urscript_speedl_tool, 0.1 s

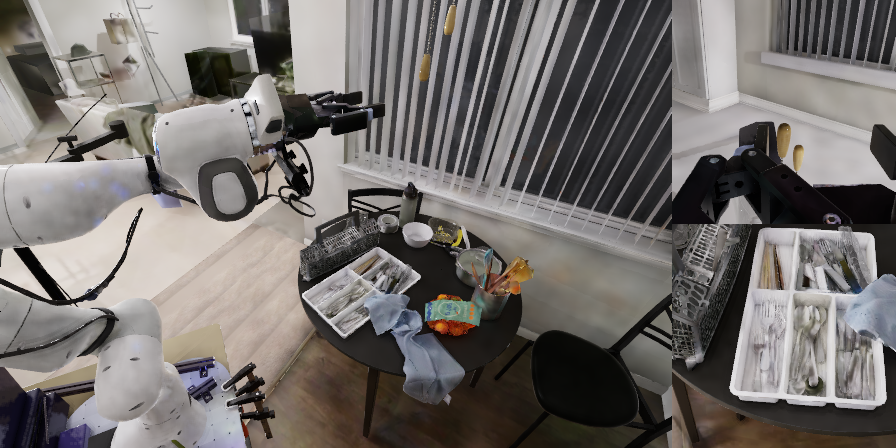R 60 194 593, 92 -5 40, -40 4 92, 76. Camera 1229, 0 61 79, 100 0 0

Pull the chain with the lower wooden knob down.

speedl(in_tool([-0.080, -0.004, 0.052, 0.01, -0.19, 0.06]), a=5)
rq_move(37)
